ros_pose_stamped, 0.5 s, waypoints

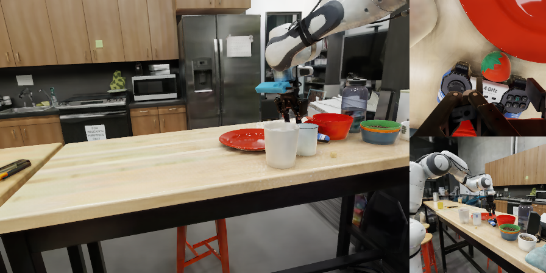R 609 -166 70, -7 -16 -98, 99 -13 -5, 55. Camera 22 625 307, 80 -53 -28, -57 -82 -6
pose: {position: {x: 0.6092, y: -0.1662, z: 0.0704}, orientation: {x: 0.748, y: 0.658, z: -0.082, w: 0.038}}
gripper: {position: 0.0552}

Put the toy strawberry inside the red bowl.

pose: {position: {x: 0.6036, y: -0.1648, z: 0.0218}, orientation: {x: 0.747, y: 0.659, z: -0.088, w: 0.033}}
gripper: {position: 0.0549}
